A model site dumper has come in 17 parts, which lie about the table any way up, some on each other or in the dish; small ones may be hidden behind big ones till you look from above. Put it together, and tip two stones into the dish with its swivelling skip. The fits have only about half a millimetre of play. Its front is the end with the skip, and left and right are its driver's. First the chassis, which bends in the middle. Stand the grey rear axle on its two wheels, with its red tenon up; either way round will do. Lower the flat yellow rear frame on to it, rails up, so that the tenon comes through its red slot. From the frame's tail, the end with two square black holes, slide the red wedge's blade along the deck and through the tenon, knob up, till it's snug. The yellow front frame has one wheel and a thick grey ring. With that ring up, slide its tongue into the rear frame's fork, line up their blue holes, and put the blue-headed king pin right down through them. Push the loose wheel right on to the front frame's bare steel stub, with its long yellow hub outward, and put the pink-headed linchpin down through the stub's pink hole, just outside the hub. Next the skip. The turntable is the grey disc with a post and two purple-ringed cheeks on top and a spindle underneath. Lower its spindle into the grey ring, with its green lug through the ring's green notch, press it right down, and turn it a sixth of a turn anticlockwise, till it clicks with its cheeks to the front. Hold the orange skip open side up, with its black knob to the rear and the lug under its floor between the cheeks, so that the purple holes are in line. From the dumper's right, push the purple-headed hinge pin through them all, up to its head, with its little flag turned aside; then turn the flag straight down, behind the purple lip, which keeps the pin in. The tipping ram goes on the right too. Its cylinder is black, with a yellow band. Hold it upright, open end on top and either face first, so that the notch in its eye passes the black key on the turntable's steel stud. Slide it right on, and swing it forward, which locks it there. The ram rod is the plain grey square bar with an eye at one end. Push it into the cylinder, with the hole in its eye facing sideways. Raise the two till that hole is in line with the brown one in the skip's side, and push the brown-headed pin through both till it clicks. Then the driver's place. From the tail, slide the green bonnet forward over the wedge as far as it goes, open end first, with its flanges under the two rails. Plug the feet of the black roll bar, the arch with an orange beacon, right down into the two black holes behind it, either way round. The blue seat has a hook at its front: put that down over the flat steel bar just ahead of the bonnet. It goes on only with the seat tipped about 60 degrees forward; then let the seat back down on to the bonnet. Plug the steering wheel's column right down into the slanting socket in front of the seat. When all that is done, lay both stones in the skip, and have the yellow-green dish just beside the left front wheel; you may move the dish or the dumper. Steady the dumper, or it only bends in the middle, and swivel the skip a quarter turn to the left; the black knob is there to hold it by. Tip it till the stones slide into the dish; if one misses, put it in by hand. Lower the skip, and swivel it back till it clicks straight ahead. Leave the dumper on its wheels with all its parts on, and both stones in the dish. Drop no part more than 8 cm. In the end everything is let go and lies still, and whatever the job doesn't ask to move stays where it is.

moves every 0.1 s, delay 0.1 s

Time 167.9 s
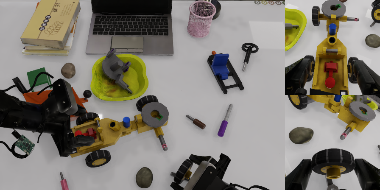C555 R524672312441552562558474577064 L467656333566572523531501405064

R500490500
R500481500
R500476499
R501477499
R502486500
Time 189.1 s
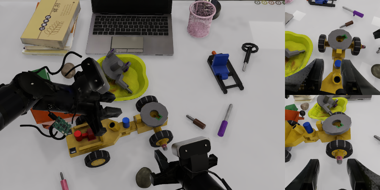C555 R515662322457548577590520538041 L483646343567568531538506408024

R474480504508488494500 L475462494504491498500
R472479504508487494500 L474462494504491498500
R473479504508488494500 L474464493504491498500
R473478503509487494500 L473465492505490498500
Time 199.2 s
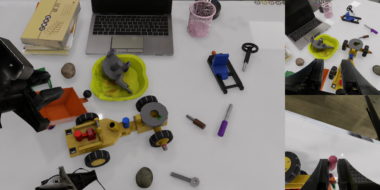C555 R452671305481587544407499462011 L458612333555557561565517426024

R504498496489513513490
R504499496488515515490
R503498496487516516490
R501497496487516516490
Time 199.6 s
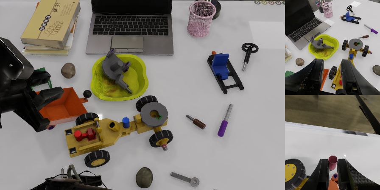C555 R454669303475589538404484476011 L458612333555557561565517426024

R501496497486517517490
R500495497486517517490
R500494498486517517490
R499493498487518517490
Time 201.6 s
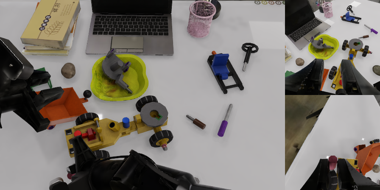C555 R463653304439574528465443574011 L458612333555557561565517426024

R507492520490524520490
R509492522490525519490
R511493524491525519490
R513493525492526518490
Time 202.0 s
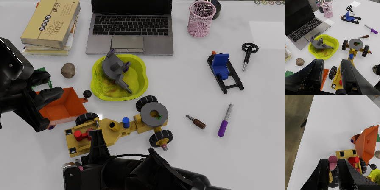C555 R466651307434568533490448585011 L458612333555557561565517426024

R516494526492526518490
R518494527493527518490
R521495527493527517490
R523496528494528516490
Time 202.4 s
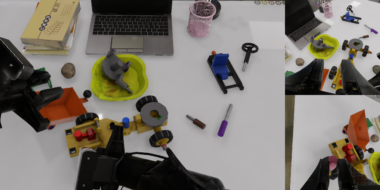C555 R472650312433562542516457589011 L458612333555557561565517426024

R527498529495528515490
R530499530496528514490
R534501529496529513490
R536502528496529513490
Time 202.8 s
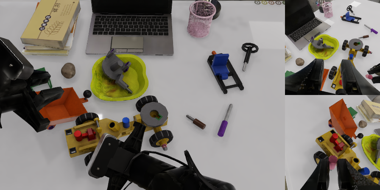C555 R479649317437556553542467585011 L458612333555557561565517426024

R540503527496530512490
R542504526496530511490
R545506525497529510490
R547507523497529510490
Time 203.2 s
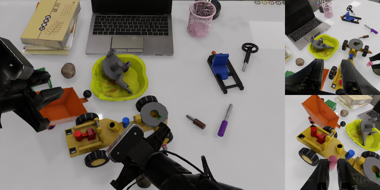C555 R490649322446553565566479572011 L458612333555557561565517426024

R546508520498528508490
R542508517498525507490
R537508515499522505490
R532508513500519503490
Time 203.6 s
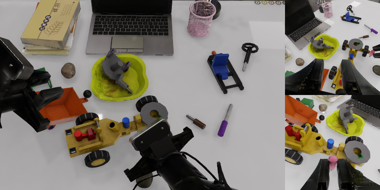C555 R501650325458552574583488555011 L458612333555557561565517426024

R527508512500516502490
R524508511500514501490
R522508510500512500490
R520507509501511500490
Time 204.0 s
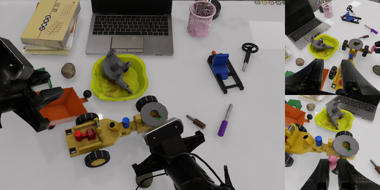C555 R507651326464552578589493545011 L458612333555557561565517426024

R518507509501510499490
R517507509501510499490
R518507508500510499490
R518508508500510499490
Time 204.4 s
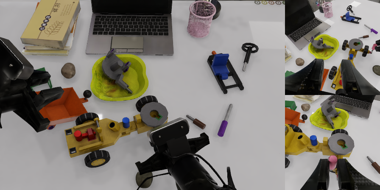C555 R510651326467552579591495541011 L458612333555557561565517426024

R516507508501508498490
R513507508501507498490
R511506508502506497490
R510506508502506497490
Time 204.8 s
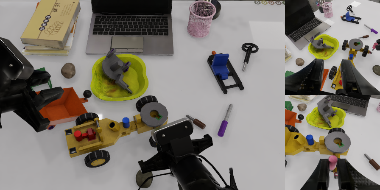C555 R512651327469552580592497538011 L458612333555557561565517426024

R510506508502505497490
R510507507501505497490
R508507506501504497490
R505506504500502497490
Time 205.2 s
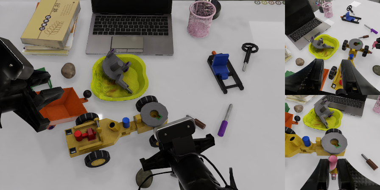C555 R513651328472551581594496535011 L458612333555557561565517426024

R502504502
R501502501
hold
hold
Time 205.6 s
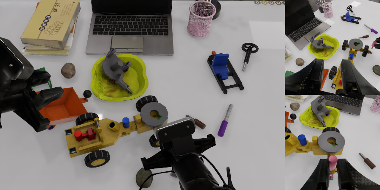C555 R514653328474552582594494534011 L458612333555557561565517426024

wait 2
R500503500
R500506499501500500491
R500510499502500500491
R500511499
R498510498502500500491
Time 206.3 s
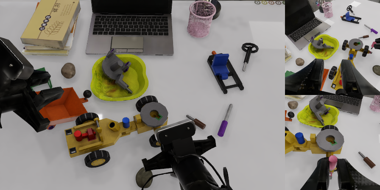C555 R515655329475551582594493533011 L458612333555557561565517426024

R498507498
R498506499
R498506499502499500491
R498505499
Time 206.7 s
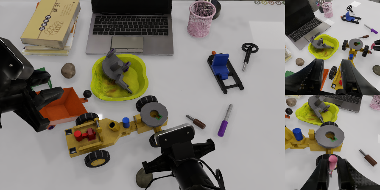C555 R515658329476551583594492532011 L458612333555557561565517426024

R499504499
R499502499
hold
hold
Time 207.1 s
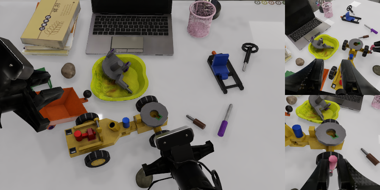C555 R515660328475551582594492533011 L458612333555557561565517426024

R499498500
R499498500
hold
hold
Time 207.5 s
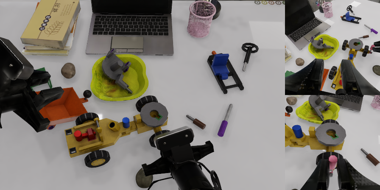C555 R515660328475550583594492533011 L458612333555557561565517426024

hold
hold
R500501499
R500502499501500499491
R499504499
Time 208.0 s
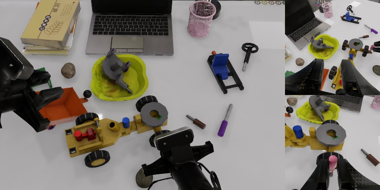C555 R515660328475550583594492533011 L458612333555557561565517426024

R499505500
R499506500
R500507500
R500504500
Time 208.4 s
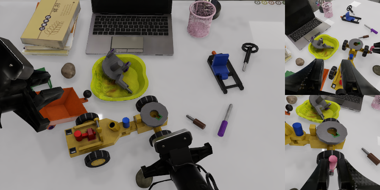C555 R514662328475549583594491533011 L458612333555557561565517426024

hold
hold
hold
R500501501501498499491
R500502501501495499491
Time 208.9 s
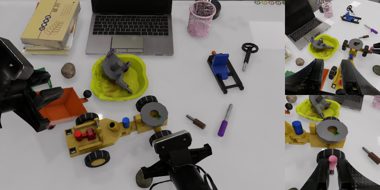C555 R514663328475549583594491534011 L458612333555557561565517426024

R500504500501492500491
R501505501501491501491
R501505501500499501491
R501504501500507501491
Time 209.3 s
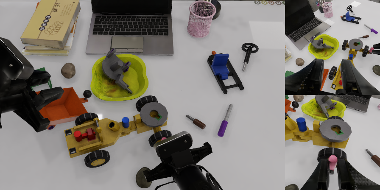C555 R514664328468548582591490541011 L458612333555557561565517426024

R502503502500515501491
R502503502500519501491
R503502502500517501491
R503502502500514500491
